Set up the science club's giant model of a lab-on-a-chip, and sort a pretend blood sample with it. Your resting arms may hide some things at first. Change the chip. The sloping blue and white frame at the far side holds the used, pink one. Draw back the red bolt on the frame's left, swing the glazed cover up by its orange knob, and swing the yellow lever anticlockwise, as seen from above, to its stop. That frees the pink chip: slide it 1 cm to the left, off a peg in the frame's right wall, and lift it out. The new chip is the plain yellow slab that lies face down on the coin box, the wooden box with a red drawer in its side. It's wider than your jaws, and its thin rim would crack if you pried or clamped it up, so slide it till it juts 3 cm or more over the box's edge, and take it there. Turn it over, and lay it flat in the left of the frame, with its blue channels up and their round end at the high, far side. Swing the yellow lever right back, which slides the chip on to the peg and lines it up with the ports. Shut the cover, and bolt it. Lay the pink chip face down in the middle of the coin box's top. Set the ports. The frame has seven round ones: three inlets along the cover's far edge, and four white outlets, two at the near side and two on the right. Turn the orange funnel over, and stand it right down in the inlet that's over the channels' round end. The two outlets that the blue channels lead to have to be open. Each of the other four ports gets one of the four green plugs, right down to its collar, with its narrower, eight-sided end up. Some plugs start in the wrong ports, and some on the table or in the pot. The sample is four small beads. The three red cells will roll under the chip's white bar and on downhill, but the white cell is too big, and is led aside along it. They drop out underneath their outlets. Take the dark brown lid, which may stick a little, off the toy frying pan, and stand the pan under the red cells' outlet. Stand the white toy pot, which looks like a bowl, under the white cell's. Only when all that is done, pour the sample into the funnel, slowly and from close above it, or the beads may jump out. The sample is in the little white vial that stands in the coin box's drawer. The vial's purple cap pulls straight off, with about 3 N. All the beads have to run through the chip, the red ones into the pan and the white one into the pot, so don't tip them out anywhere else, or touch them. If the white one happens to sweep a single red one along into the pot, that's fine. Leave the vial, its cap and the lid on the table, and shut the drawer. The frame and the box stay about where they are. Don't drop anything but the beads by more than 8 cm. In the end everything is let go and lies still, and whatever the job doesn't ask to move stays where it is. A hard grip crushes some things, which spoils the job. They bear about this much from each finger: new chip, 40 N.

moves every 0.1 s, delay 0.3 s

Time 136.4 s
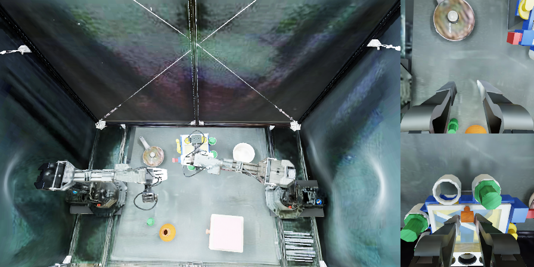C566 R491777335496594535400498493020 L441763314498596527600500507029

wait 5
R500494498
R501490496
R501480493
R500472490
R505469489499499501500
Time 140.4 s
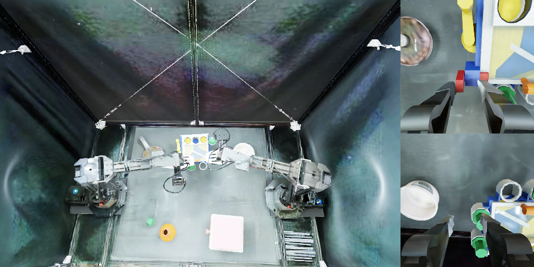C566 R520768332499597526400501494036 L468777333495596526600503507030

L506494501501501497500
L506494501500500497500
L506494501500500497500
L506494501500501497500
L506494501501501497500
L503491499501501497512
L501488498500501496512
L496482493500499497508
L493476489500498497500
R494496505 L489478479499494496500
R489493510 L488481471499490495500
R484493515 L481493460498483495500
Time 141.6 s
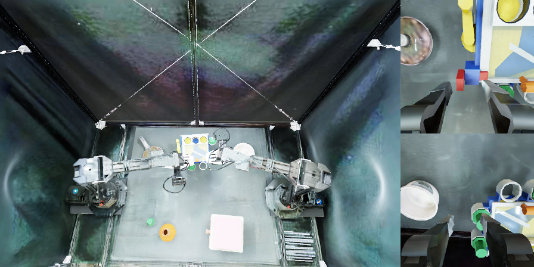C566 R520768332499597526400501494036 L467774332495596526600503508041

R481496517 L475503452497479495500
R483504515 L471511445496475494500
R486510512 L468515443495473494500
R491512508 L468516440495472494500
R494510505 L467517439495472494500
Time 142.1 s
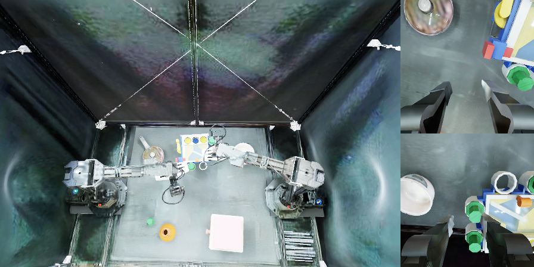C566 R515768337500597525400502494036 L459775315493597521593498536041

R497509504 L467517439495471493500
R499512503 L467518439494471493500
R500511503 L467519440494471494500
R500510502 L467520439494472494500
R500506502 L468519442495473494500
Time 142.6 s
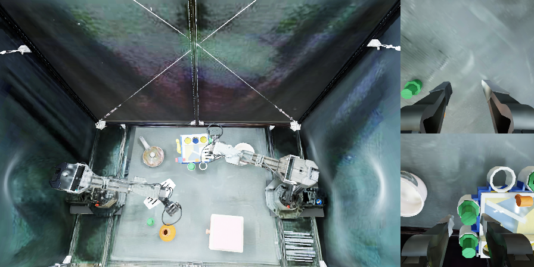C566 R513773340499597525400500494036 L444784289494599511566496575041

R500503501 L469518444495474494500
L474514455495479495500
L479511464496483496500
L489506480498490497500
L496501491498497498500
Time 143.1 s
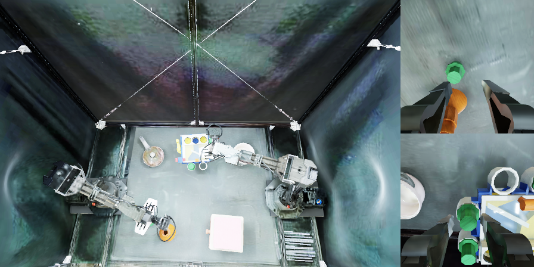C566 R512775340499597525400500494036 L431793264498600502528498596041

L499499498
hold
L501498500
L502498500
L502497500
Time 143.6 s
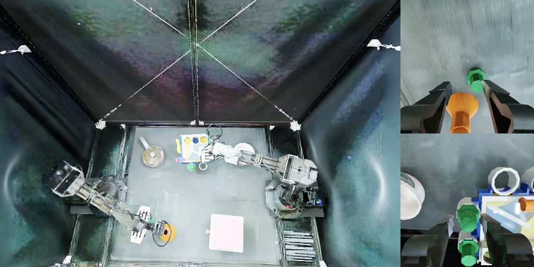C566 R513775340499597525400500494036 L427795259499600500520500598042

L502498500
L501498500
L502497500
L502497500
L502498500
L501498501
L502497500
L502498500
L502498500
L501498501
L501498500
L501498501
L501497501
L501498501
L501498500
L502498500
L501498500
L501498500
R500502501500500500490 L501498500
R500505502500500500490 L501498500
R500507503500501500494 L502498500
R500509504
R499510504
R499511505
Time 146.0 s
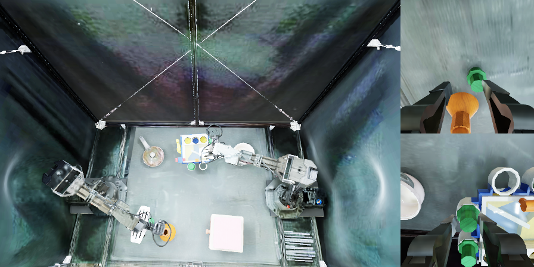C566 R512776340499597526400500494027 L428795259499600500520500598042

R499508503 L501498501
R500509503
R500510503
R500500500
R500500500
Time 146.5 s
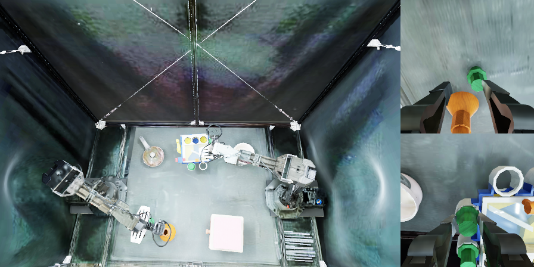C566 R512778341499597526400500494027 L428794259500600500520501598042

R500500500
R499500501
hold
R498500501500500501472
R498499501500500501472
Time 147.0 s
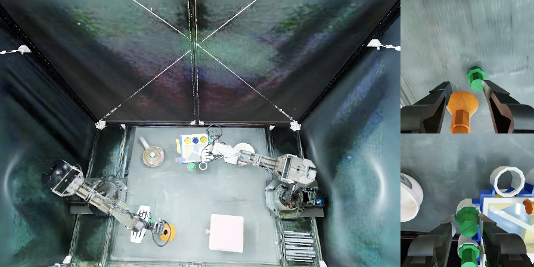C566 R513778341499597525400500494027 L428794259500600499520501598042

R500501501500500500477
R500500501500500500477
R500501501500500500477
R500497500
R500494499
R500488497
R500482496
R500473494500501501490
R499468494
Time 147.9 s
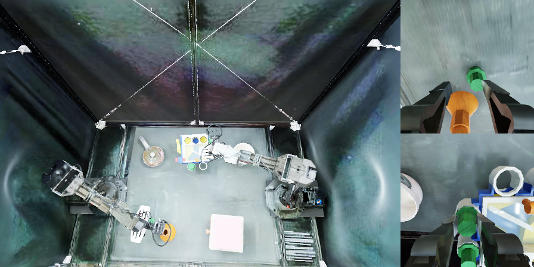C566 R512778341499597525400500494023 L428794259500600500520501598042

R494461500501508503490
R489458506501515506490
R480459517500528510490
R474464528499537512490
R473477534499541512490
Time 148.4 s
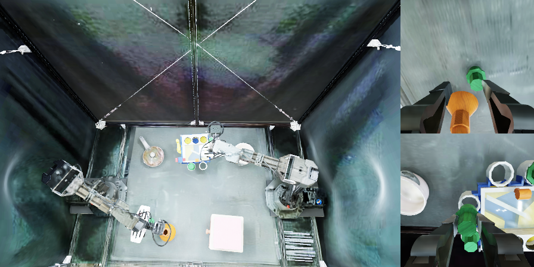C566 R512765341499597526400498504023 L428794259500600500520500598042

R475486537499541512490
R480498528500530509490
R485505520500520507490
R491509512500510504490
R495510508500504502490
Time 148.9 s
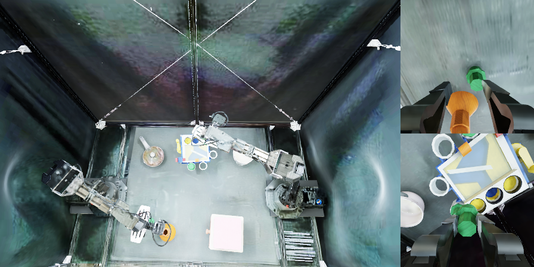C566 R502757353498597526420483557023 L428794259500600500520500598042

R496509506
R498510504
R500507502
R500504502
R500503501
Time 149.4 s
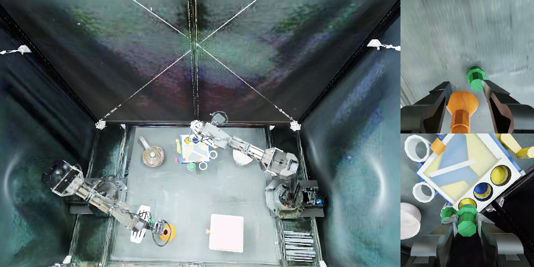C566 R500761356497596526425481564023 L428794259500600500520500598042

R500503501
R500502500
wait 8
R500503501
R500506502500500499490
R500508502
R500508503
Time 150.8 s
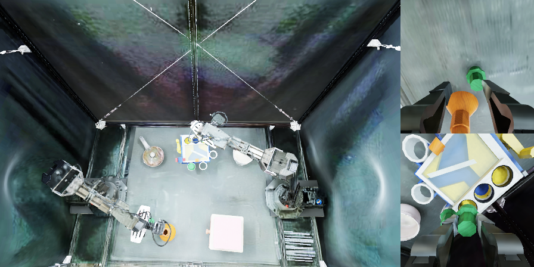C566 R500762357498597526426481564023 L428794259500600500520500598042

R500505502
R500505503
R500507503
R500506502
R501506503
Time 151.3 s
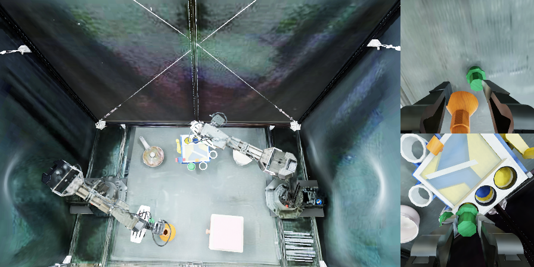C566 R500765357498597526425482564023 L428794259500600500520500598042

R500506502
R500505502
R499506502
R500507503
R500507503
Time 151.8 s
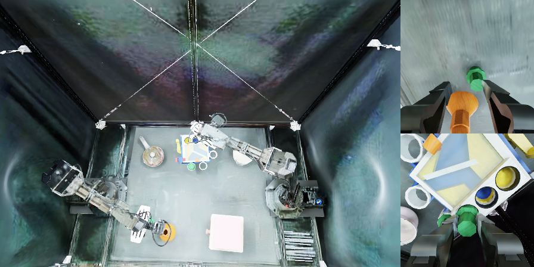C566 R500767358498597526425482564023 L428794259500600500520500598042

R500507503
R499508503
R500500500
R500500500
hold
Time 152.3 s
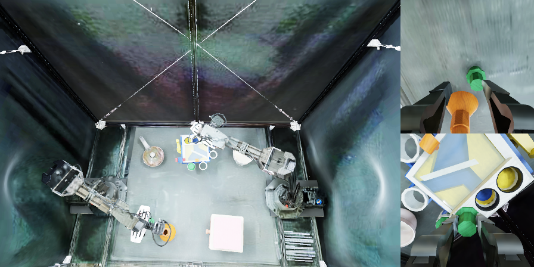C566 R499769359498597526425482564023 L428794259500600500520501598042

hold
R500500500500500500514 L504498502500494500500
R500500500500500500511 L507495505500489500500
R500501500500500500509 L512497508500484500500
L515500509500482499500
R500494498 L514508506500485499500
R500488496 L512516504500489500500
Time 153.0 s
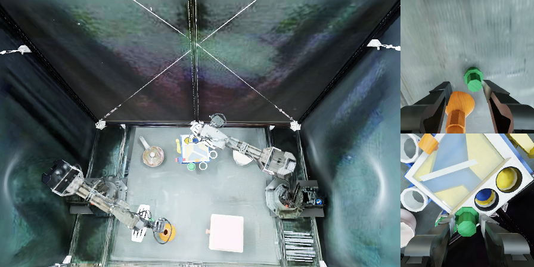C566 R499769359498597526425481564032 L428794261499600500510500599042

R499478493 L508518502500494500500
R496467490 L504518502500496500500
R500464486500494501500 L501515501
R503465480500489501500 L500512502
R513470471500478500500 L500508502
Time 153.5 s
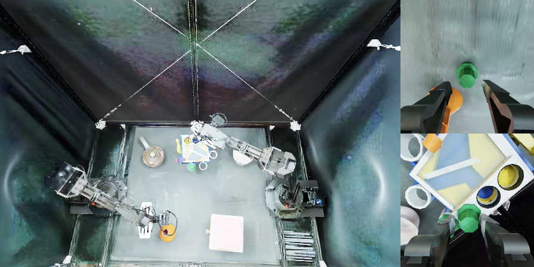C566 R500766358500597525426483565032 L432799263500600499496501600042

R523477465500469498500 L500505501
R535486454499457496500 L499504501
R543493448498450495500 L500503501
R548496444497445494500 L499503501
R551497441497443493500 L500503501
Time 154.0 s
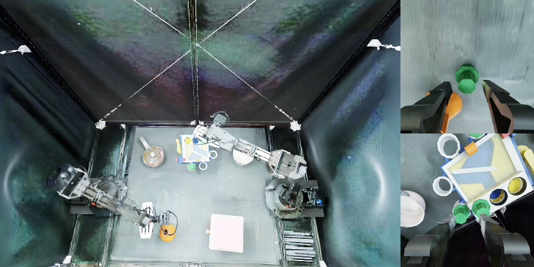C566 R508757347496597522407489535032 L432801263501600499495501600042

R552499440497442493500 L500503502
R552500440497442493500 L499503501
R553501441496442492500 L500503501
R553502441496442492500 L500503502
R552503442496443492500 L500503501
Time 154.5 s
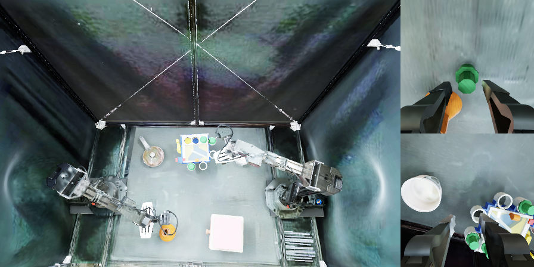C566 R531755323492599512414499450032 L432801263500600499495501600042

R550503444497445492500 L500503501
R542503454497455493500 L500503501
R535503464497463493500 L500503501
R519504479498479495500 L500503501
R507503490499490497500 L500502501
